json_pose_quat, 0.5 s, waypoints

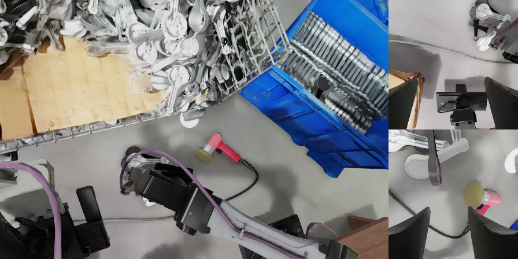R 276 38 176, 29 8 -95, 87 -44 23, 48. L 272 263 417, 46 0 -89, -1 -100 -1, 87. Camera 315 114 873, 12 -23 -97, -28 -94 19
{"right": {"position": [0.276, 0.038, 0.176], "rotation": [0.044, 0.837, 0.526, 0.148], "gripper": 0.048}, "left": {"position": [0.272, 0.263, 0.417], "rotation": [0.002, -0.972, 0.004, -0.235], "gripper": 0.087}}

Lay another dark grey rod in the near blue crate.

{"right": {"position": [0.271, 0.055, 0.146], "rotation": [0.041, 0.824, 0.548, 0.134]}}
